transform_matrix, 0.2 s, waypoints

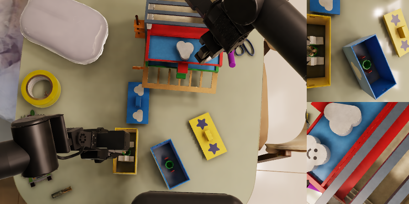R 521 -95 247, 6 0 -100, 61 -79 4, 66. L 257 156 140, 1 -47 -88, -100 -2 0, 16. Camera 163 45 1168, 22 1 -97, 5 -100 0
right matrix: 0.788 0.613 0.061 0.521 0.614 -0.789 -0.001 -0.095 0.048 0.038 -0.998 0.247; gripper: 0.066
left matrix: 0.018 -1.000 0.013 0.257 -0.884 -0.022 -0.466 0.156 0.466 -0.003 -0.885 0.140; gripper: 0.016

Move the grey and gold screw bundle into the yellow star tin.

right matrix: 0.787 0.614 0.063 0.521 0.615 -0.789 -0.001 -0.095 0.049 0.039 -0.998 0.247; gripper: 0.067
left matrix: 0.018 -1.000 0.010 0.256 -0.884 -0.020 -0.468 0.154 0.468 0.000 -0.884 0.125; gripper: 0.000
